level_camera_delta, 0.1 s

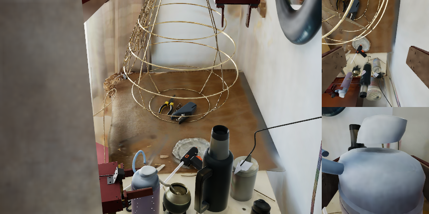R -39 878 930, 99 -8 14, 14 2 -99, 69. L 240 662 1444, -1 99 -15, 100 1 2, 74. Camera 1084, 0 57 82, 100 0 0

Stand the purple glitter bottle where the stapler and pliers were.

R500498500500500499460 L499498499500501499500
